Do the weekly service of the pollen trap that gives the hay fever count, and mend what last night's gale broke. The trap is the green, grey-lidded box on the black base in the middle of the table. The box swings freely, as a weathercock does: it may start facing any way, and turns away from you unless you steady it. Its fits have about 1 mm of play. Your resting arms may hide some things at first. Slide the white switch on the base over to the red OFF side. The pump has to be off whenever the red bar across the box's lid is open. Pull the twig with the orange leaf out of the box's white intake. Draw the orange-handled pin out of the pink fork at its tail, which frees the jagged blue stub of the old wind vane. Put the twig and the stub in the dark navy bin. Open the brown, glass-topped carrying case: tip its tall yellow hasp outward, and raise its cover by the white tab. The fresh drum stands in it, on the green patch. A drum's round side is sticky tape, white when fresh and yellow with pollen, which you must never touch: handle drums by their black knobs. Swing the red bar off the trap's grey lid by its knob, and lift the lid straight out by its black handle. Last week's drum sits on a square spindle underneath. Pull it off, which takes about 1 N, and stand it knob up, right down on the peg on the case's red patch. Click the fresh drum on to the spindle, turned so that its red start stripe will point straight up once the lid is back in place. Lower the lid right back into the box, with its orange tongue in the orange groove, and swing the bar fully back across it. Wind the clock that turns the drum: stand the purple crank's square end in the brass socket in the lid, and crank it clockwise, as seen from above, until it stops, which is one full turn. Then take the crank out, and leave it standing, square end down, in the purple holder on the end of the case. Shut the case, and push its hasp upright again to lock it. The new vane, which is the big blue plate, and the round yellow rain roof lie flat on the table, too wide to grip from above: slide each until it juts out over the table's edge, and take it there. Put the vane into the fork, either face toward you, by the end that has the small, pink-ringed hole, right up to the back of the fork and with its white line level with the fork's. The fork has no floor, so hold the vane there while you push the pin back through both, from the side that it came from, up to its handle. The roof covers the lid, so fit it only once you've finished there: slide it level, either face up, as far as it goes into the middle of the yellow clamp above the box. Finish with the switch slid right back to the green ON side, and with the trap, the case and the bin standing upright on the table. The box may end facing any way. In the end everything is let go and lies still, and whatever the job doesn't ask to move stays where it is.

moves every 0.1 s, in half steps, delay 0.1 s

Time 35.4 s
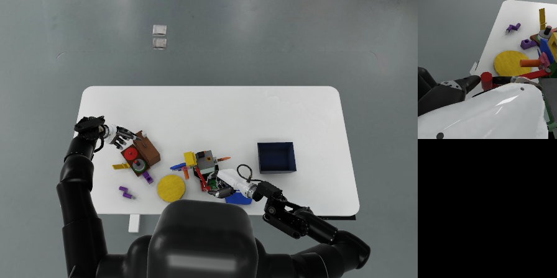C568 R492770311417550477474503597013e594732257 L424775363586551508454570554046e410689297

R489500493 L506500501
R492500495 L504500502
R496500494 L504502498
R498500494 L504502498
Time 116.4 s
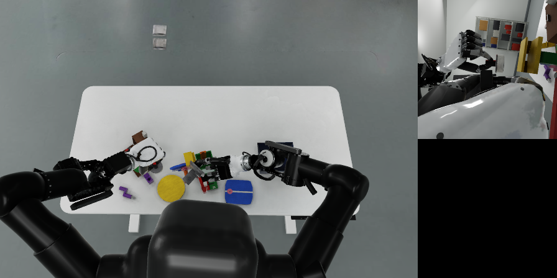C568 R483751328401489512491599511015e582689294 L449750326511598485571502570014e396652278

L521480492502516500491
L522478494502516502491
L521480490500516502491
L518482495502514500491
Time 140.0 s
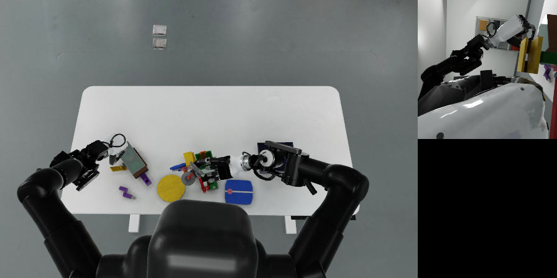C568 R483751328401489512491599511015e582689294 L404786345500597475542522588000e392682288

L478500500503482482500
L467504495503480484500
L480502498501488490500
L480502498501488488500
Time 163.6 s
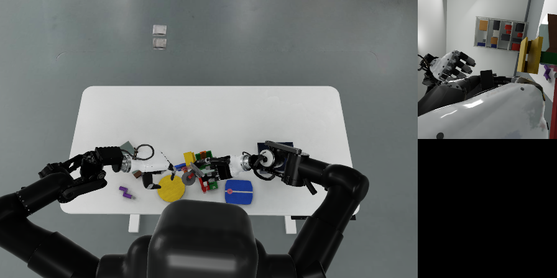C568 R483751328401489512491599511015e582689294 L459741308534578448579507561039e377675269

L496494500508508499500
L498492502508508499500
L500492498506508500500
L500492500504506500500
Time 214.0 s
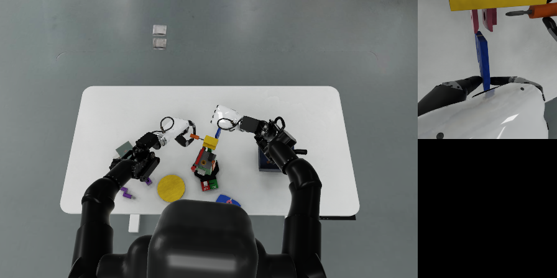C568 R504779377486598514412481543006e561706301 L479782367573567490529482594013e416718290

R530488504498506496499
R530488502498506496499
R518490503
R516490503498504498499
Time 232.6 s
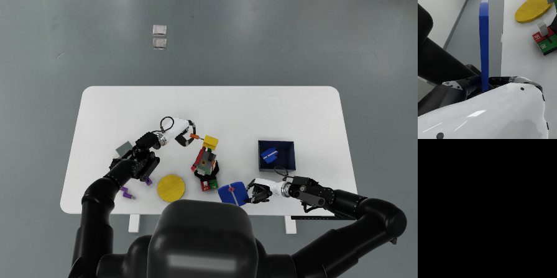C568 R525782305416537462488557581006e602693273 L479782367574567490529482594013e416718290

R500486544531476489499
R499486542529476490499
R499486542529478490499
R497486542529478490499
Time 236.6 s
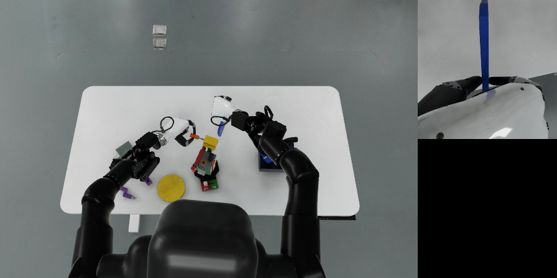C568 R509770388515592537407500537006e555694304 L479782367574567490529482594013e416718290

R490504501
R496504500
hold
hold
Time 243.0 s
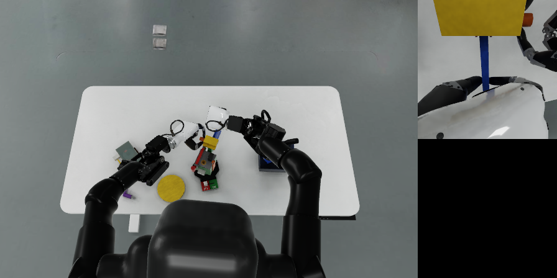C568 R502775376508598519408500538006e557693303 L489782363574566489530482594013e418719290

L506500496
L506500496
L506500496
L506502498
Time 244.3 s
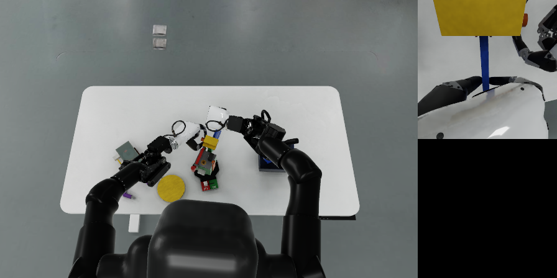C568 R502775376508598519408500538006e557693303 L490782363574566489530482594015e419719290

L502500498500500500515
hold
hold
L494500502
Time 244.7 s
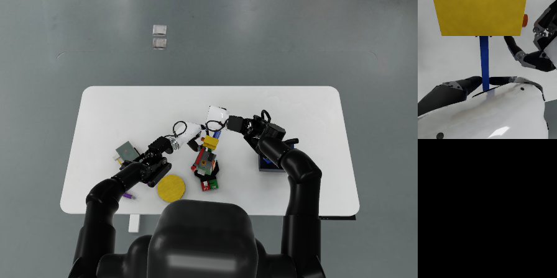C568 R502775376508598519408500538006e557693303 L491782362574566488531482593030e419719290

L494500502
L496500502
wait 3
L486496505500500500507
L475490508500500500507
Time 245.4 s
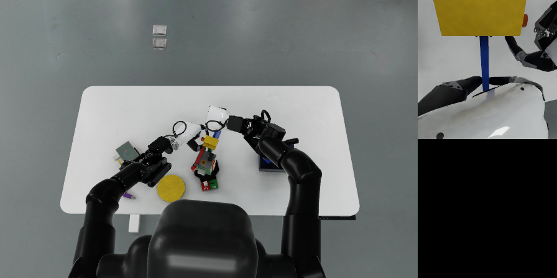C568 R502775376508598519408500538006e557693303 L491782362574566488531482593032e418719290

L469488511
L473484510
L481486508
L482490497498500502506
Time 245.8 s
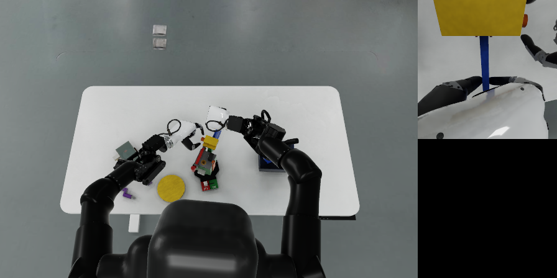C568 R502775376508598519408500538006e557693303 L485780364574566488531482594035e415717290

L479494488496500504506
L475494486
L473496486498498504500
L473498484497498506500
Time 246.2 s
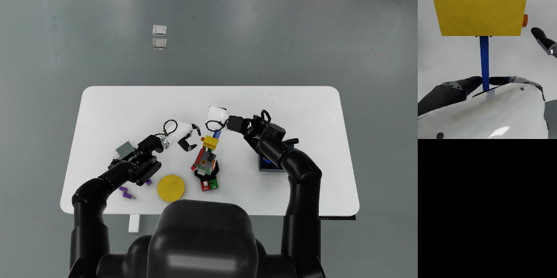C568 R502775376508598519408500538006e557693303 L482779361573568487531485594038e410715290

L474498482497500506500
L474498482
L481498492498500502500
L479500490496498504506
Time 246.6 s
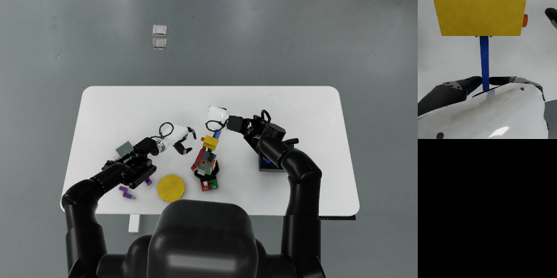C568 R502775376508598519408500538006e557693303 L477779358570570486531487594038e404713288

L479498484497500506506
L476496482
L477496484498500504500
L474500482497498506500
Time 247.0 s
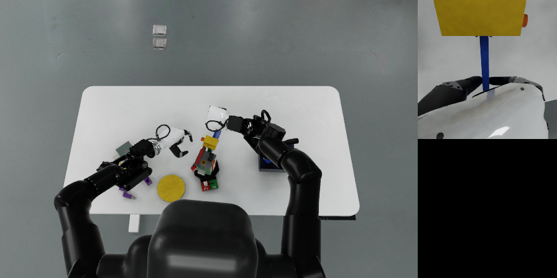C568 R502775376508598519408500538006e557693303 L474779354568572484532490594041e400711287

L476500480497498506500
L476498482497500506500
L474500480496500504500
L483498491
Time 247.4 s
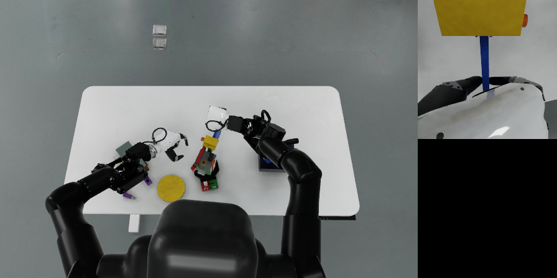C568 R502775376508598519408500538006e557693303 L469779350565574483532494595041e396709285

L483500489498500504506
L481502484498500504506
L476500482498500504505
L474500482497500506500
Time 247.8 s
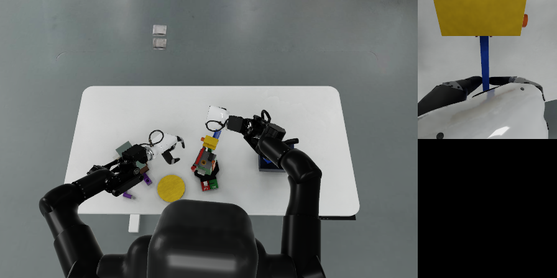C568 R502775376508598519408500538006e557693303 L466779347563575482532496595045e393707284

L474500482497500506500
L476498482498498504500
L476500482498498504500
L476502482497500506500
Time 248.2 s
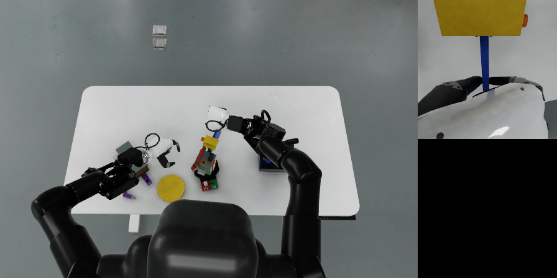C568 R502775376508598519408500538006e557693303 L461779343561577480532499595045e389705282

L474502482497500506506
L477500484496500504506
L475500484496500504500
L474502482498500504500
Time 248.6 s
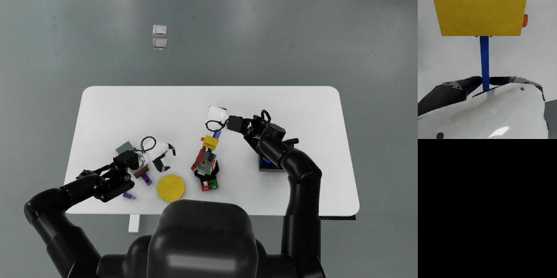C568 R502775376508598519408500538006e557693303 L457780339558579478532503595048e387703280

L474502482499498506500
L476502480497498506500
L476500480
L476502482496500504500
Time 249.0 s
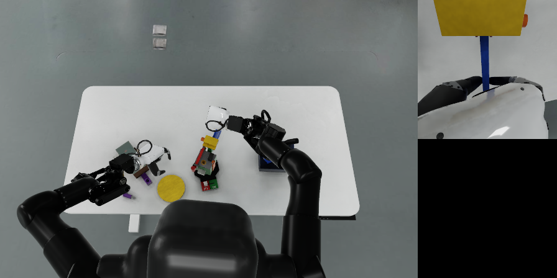C568 R502775376508598519408500538006e557693303 L452780335555580477531506595049e384701277

L474504482496500504507
L476502482496500504507
L474504482497500506500
L476504482499500506500
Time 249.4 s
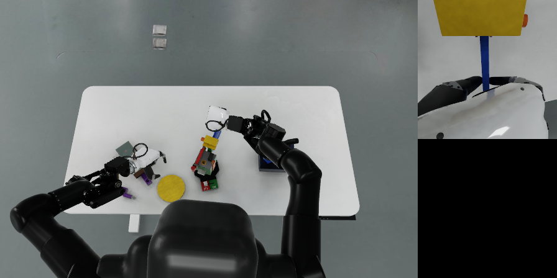C568 R502775376508598519408500538006e557693303 L448781331553581475531509595053e381699275

L476502482498498504500
L476502482496498504500
L474504482
L476504482496500504500
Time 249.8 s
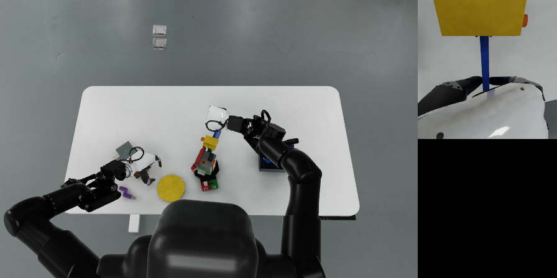C568 R502775376508598519408500538006e557693303 L443782328550583474530511595053e379697273

L476504482496500504507
L476504482498500504507
L474506482498500504500
L476506482496498504500
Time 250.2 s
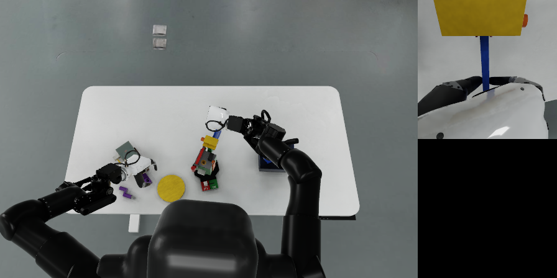C568 R502775376508598519408500538006e557693303 L439783324547584472530514594057e377695270

L476504482497498506500
L476504480497500506500
L476504482
L483504485498500502500
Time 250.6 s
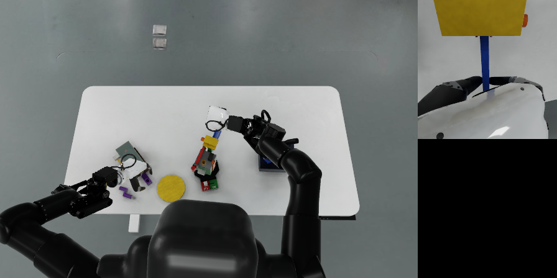C568 R502775376508598519408500538006e557693303 L434784320544585471529517594057e376694268

L483506485496498504505
L479506484496500504505
L476508482
L476508482498500504500
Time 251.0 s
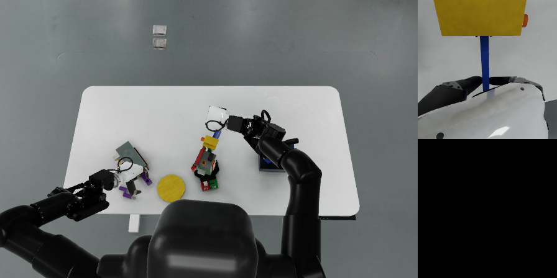C568 R502775376508598519408500538006e557693303 L430785317542585469529519594059e375692266

L476508482497498506500
L477508484496498504500
L481506488
L481508488498500504500
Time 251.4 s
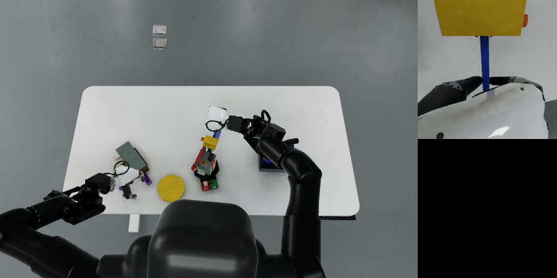C568 R502775376508598519408500538006e557693303 L426787314540586468528522593059e374691264

L479512486
L481512486498500504500
L481510488
L481510490498498502500
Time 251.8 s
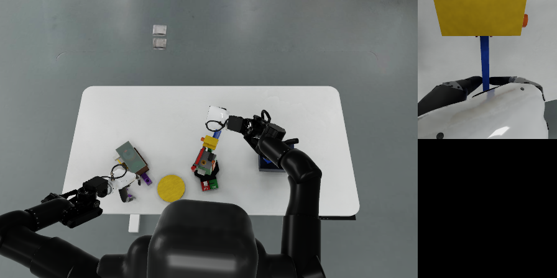C568 R502775376508598519408500538006e557693303 L423789311538586467528524593059e373691263

L481510490496498502500
L485508491
L487508493498500502506
L487508493498500504506
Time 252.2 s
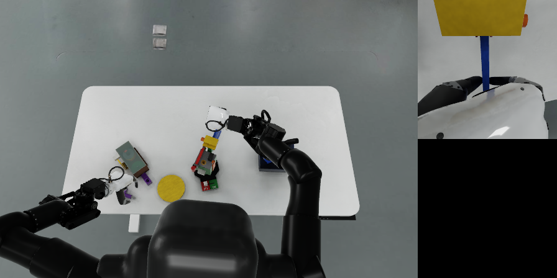C568 R502775376508598519408500538006e557693303 L420791309537586465527526593060e373691262

L490506495
L492506495
L490506495
L490506495
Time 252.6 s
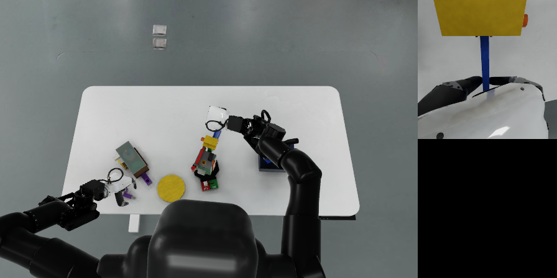C568 R502775376508598519408500538006e557693303 L418792308536587465527526593063e373691262

L492504497
L494504497
L494504497498498502500
L492504497
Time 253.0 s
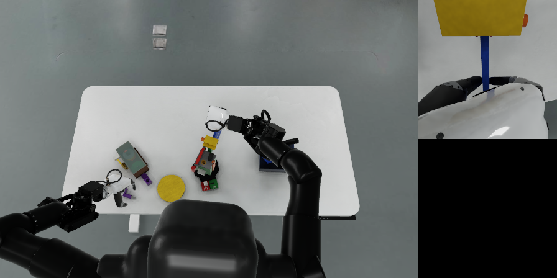C568 R502775376508598519408500538006e557693303 L417793307535587465527527593063e372691262

L494502497
L494504497
L494504497
L494504497
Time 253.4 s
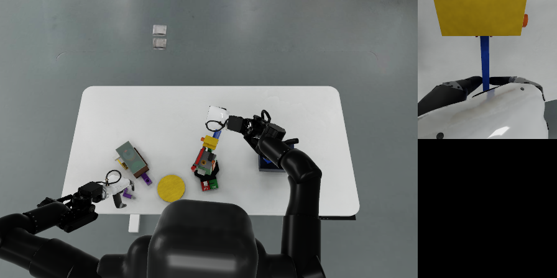C568 R502775376508598519408500538006e557693303 L416794307535587464526527593063e372691261

L494504499500500502500
L494504499
L494502497
L494504497
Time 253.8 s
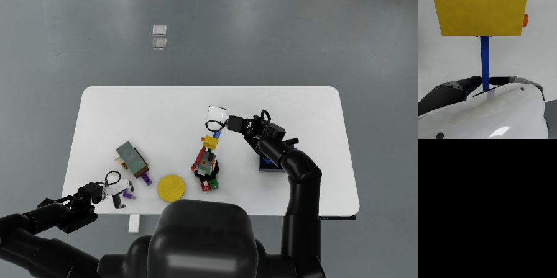C568 R502775376508598519408500538006e557693303 L415794306534587465526528593063e372691261

L496502498
hold
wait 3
L498512498
L498524498498500502500
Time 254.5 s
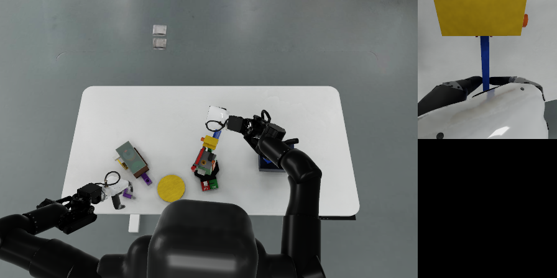C568 R502775376508598519408500538006e557693303 L414795306534587465526527593063e372692261

L502530496
L503520490
L501514482
L501508488
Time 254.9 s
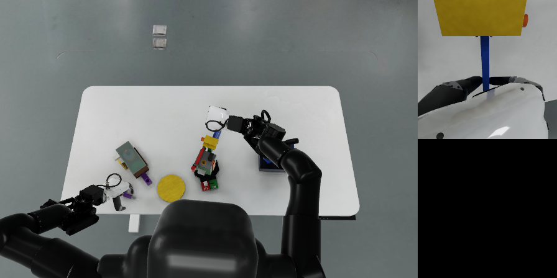C568 R502775376508598519408500538006e557693303 L414799305534587464526528592063e373694262

L499502488
L497500484
L495500482
L495500488
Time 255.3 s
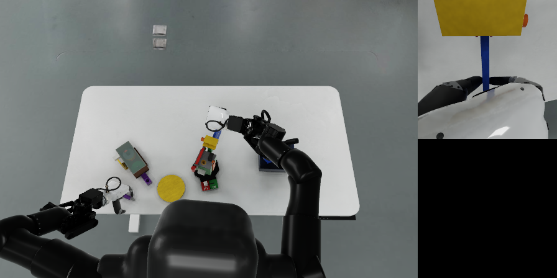C568 R502775376508598519408500538006e557693303 L414800302534587464526528592063e373694261

L495500490
L493500491
L493500489
L493500491
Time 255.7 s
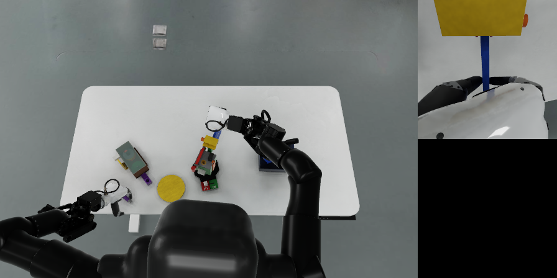C568 R502775376508598519408500538006e557693303 L413800300534587464525528592063e372694260

L495500492
L495500492
L495500492
L496500494
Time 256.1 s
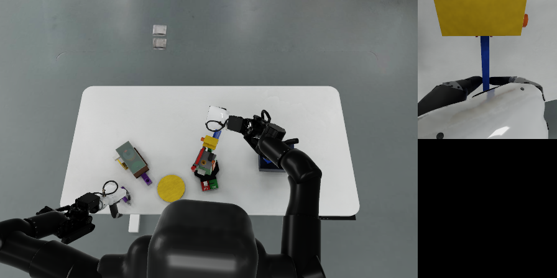C568 R502775376508598519408500538006e557693303 L411800299534587464525528592063e372693259

L496500494
L496500494
L496500494
L496500494
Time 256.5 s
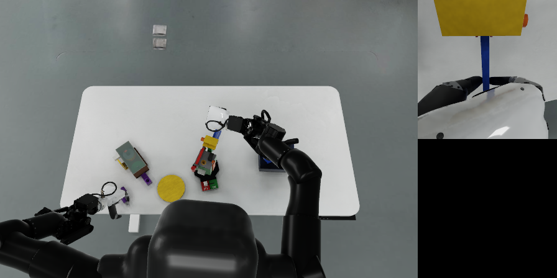C568 R502775376508598519408500538006e557693303 L410800298534587464525528592063e371693259

L496500496
L496500496
L494500497
L494500497
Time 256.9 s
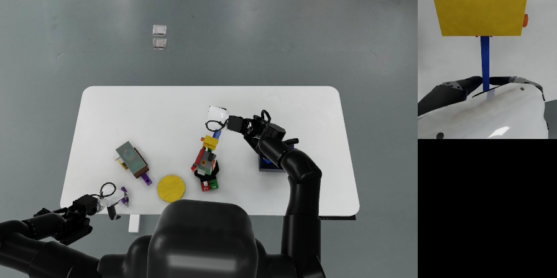C568 R502775376508598519408500538006e557693303 L410800297534587464526528592063e371692258

L492500497
L492500497
L492500497
L496500498
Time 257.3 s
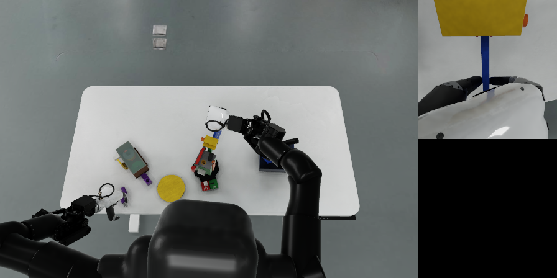C568 R502775376508598519408500538006e557693303 L409800296534587464526528592063e371692257

hold
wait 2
L491500493
L483500485
L477500488
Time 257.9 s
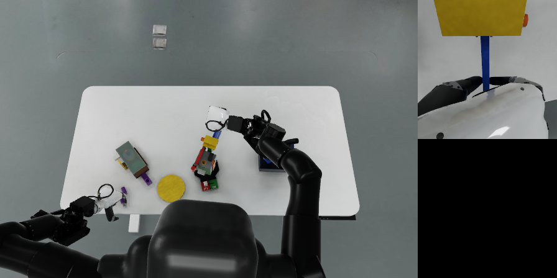C568 R502775375508598519408500538006e557693303 L408800295534587464526528592063e371691257

L475500492
L482500497
L482502499
L482500499
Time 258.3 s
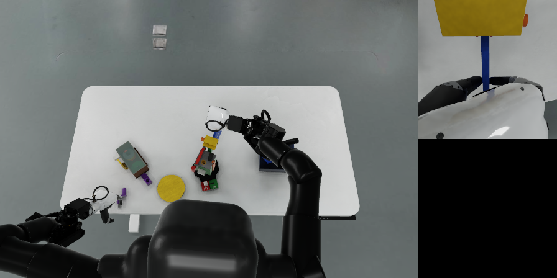C568 R502775375508598519408500538006e557693303 L404800294534587464526528592063e370690255

L482500499
L488500499
L490500501
L488500503
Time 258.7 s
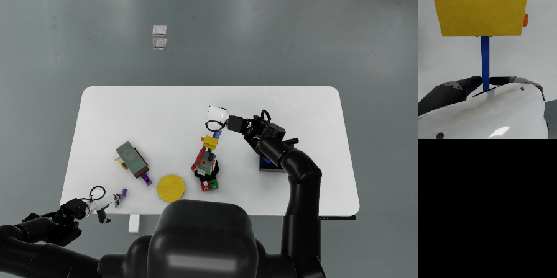C568 R502775375508598519408500538006e557693303 L401800294533587464526528592063e370690255

L486500503
L488500503
L490500503
L492500505
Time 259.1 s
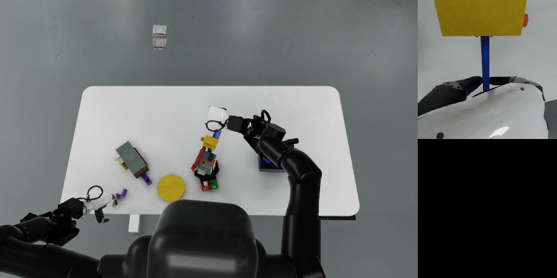C568 R502775375508598519408500538006e557693303 L399800294533587464526529592063e370690255

L492500505
L494500504
L494500504
L494500504
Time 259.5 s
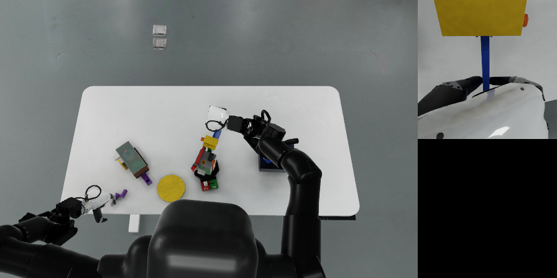C568 R502775375508598519408500538006e557693303 L397800295533587464526529592063e370690255

L497500506
L497500506
L499498506
L499498506
